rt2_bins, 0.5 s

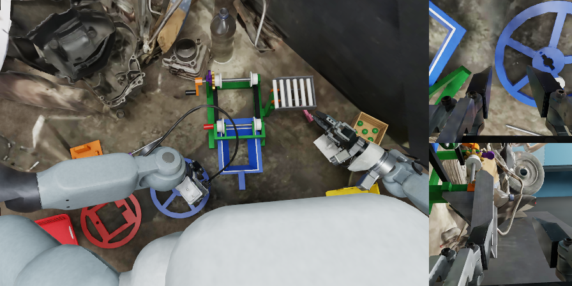R 371 -276 231, 71 71 2, -4 1 100, 43. L 233 93 152, 4 -19 -98, -58 79 -18, 36. Camera 104 48 1194, 22 -2 -98, -9 -100 0

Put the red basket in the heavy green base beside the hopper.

0 128 128 128 128 128 128 144 128 132 128 127 127 132 165
